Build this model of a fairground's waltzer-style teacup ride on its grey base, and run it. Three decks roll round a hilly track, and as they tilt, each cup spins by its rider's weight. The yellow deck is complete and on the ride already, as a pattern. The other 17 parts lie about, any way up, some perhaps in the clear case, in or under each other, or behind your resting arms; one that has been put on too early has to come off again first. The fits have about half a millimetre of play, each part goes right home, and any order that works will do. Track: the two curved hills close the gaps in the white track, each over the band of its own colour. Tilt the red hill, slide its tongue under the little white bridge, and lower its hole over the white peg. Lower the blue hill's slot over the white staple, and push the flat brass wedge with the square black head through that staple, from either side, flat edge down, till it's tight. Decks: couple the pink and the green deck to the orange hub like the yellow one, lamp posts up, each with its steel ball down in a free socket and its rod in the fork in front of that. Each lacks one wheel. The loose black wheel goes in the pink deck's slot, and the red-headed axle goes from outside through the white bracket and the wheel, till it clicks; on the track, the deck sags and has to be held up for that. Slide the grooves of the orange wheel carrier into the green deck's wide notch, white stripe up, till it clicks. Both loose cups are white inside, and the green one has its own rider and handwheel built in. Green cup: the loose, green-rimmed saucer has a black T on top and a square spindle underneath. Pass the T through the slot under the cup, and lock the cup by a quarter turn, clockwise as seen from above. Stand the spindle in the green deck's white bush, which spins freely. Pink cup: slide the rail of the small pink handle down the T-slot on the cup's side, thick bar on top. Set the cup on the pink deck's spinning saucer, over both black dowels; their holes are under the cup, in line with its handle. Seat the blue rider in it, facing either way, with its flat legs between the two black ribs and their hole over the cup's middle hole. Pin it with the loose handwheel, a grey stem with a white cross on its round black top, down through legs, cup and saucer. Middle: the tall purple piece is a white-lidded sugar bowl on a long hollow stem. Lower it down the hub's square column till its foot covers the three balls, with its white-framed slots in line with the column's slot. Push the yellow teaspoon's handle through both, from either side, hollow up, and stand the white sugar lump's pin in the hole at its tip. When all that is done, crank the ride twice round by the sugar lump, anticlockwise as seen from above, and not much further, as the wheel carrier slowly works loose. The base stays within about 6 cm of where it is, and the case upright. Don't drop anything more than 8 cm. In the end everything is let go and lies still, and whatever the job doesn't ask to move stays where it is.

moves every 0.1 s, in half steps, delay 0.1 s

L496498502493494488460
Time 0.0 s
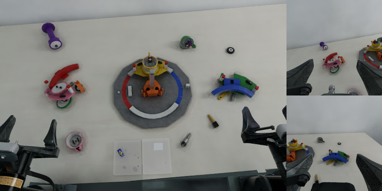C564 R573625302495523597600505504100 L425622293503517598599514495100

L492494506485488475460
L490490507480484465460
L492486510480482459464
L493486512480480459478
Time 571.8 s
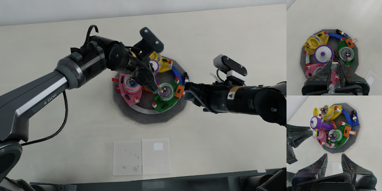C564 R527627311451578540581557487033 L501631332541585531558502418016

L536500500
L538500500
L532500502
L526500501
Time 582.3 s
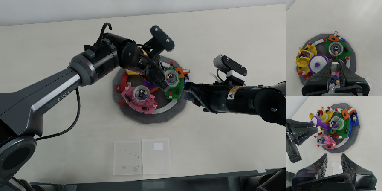C564 R527627311451578540581558487033 L507631333543585531557501418016

L502500496
L502500496
L502500496
L502500496
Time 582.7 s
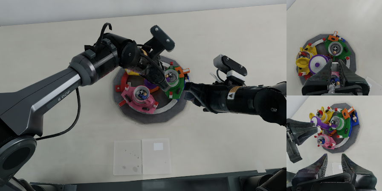C564 R527627311451578540581558487033 L507631333543585531557501418016

hold
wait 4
L500502498498500500514
L500500498498500500512
L500500498498500500508
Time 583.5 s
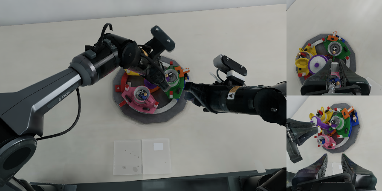C564 R527627311451578540581558487033 L508633332542586530557501418023

L498484510
L498482510504498496500
L498482510504498496500
L492474508504498496500
L486464503
L478448497506498498500
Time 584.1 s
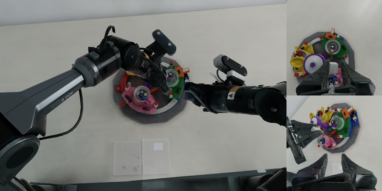C564 R527627311451578540581558487033 L508633332542586528557500417027

L470438493506498498500
L445426487510490495500
L419420484514484493500
L399418479518476491500
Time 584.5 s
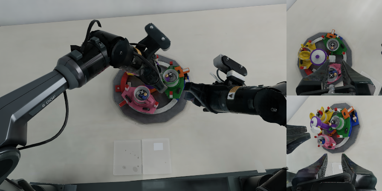C564 R527627311451578540581558487033 L503624328543585531559499419027

L391418479520474491500
L401432479522476491500
L413442480522478491500
L421452480520480491500
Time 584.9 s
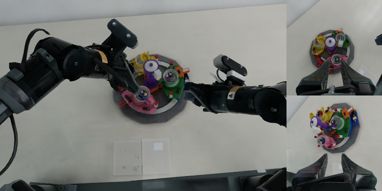C564 R527627311451578540581558487033 L487612322543580542569502427027

L423458476520480491500
L421462474520480491500
L421466472520478491500
L421470470520478491500
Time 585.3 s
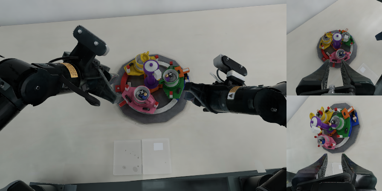C564 R527627311451578540581558487033 L474607316542574553576503435027

L422476466522478491500
L422480464522478491500
L424488462524478491500
L426494460524478491500
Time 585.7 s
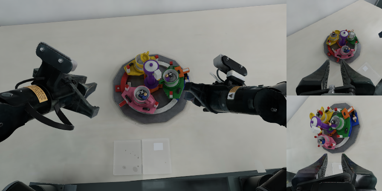C564 R527627311451578540581558487033 L462605308539567563584503445027

L426498460525476489500
L449494477518484493500
L451500478520484493500
L449506473522482493500
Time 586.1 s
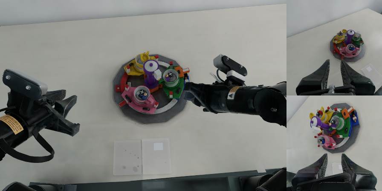C564 R527627311451578540581558487033 L452606301535559573589503455027

L447516469520482493500
L455506478518484493500
L463506486518486495500
L473506489518490497500
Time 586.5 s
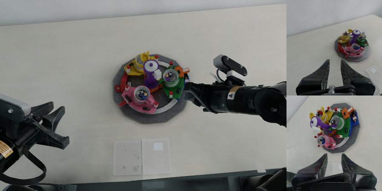C564 R527627311451578540581558487033 L445609295530552580593502464027

L476506491516490497500
L480502495514492499500
L482500497514494499500
L484498497514494499500
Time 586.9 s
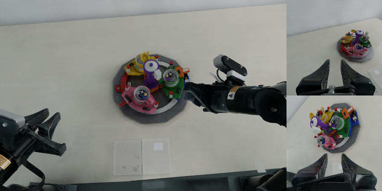C564 R527627311451578540581558487033 L441612293527547584595501469027

L484498497512494499500
L482496499512492499500
L482496499512492499500
L484494503510494500500
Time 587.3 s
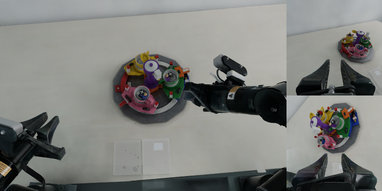C564 R527627311451578540581558487033 L440614291526544586596500471027

L488490505510496500500
L492488508508498502500
L496486506508500502500
L496486506508500502500
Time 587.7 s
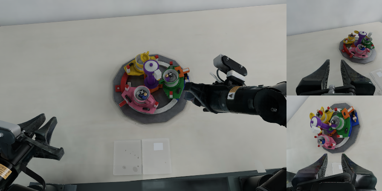C564 R527627311451578540581558487033 L439615291524543587596500473027

L496486506508500502500
L498488504508500500500
L498492504
L500496502
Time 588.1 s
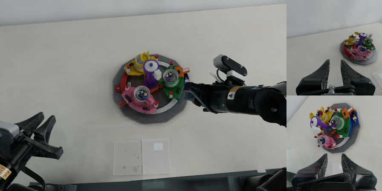C564 R527627311451578540581558487033 L438613292524541588596501474027

hold
hold
hold
hold
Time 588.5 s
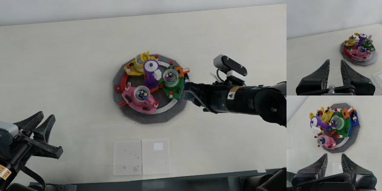C564 R527627311451578540581558487033 L438613292524540589596501474027

hold
hold
hold
hold
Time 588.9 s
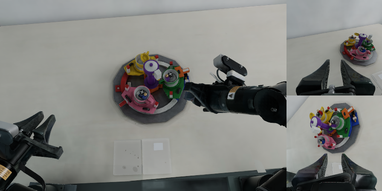C564 R527627311451578540581558487033 L438613292524540588596501474027

hold
hold
hold
hold
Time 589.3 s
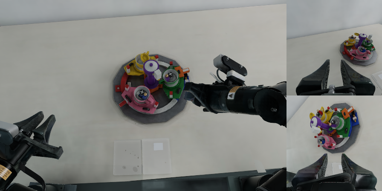C564 R527627311451578540581558487033 L438613292524540588596501473027

hold
hold
hold
hold
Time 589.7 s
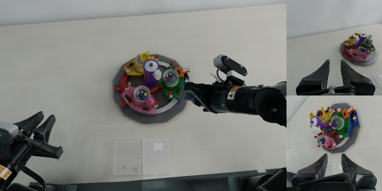C564 R527627311451578540581558487033 L438613292524540588596501473027

done
